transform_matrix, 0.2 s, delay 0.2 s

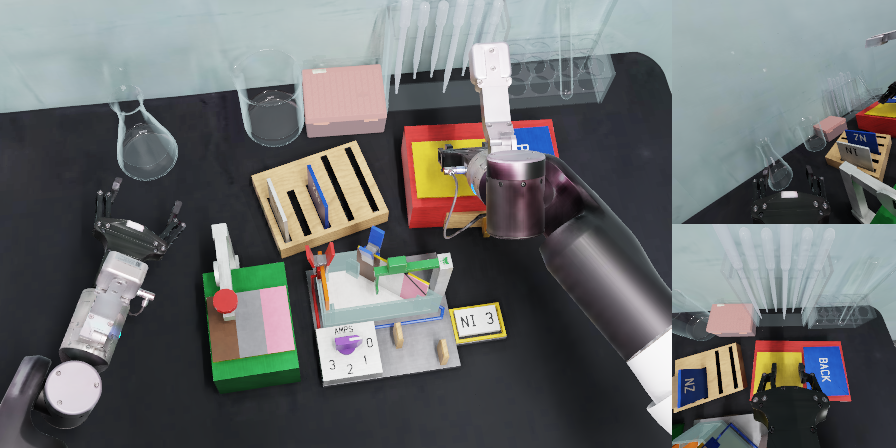R 643 -160 109, 64 1 -77, 2 -100 0, 41. L 579 251 128, 96 -26 -8, -27 -89 -36, 69. Camera 96 35 1084, 42 -2 -91, -4 -100 0
right matrix: 0.766 0.020 0.643 0.643 0.018 -1.000 0.010 -0.160 0.643 0.004 -0.766 0.109; gripper: 0.041
left matrix: -0.025 -0.274 0.962 0.579 -0.368 -0.892 -0.263 0.251 0.929 -0.361 -0.078 0.128; gripper: 0.069

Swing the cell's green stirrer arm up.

right matrix: 0.782 0.020 0.623 0.690 0.018 -1.000 0.010 -0.142 0.623 0.004 -0.782 0.094; gripper: 0.040
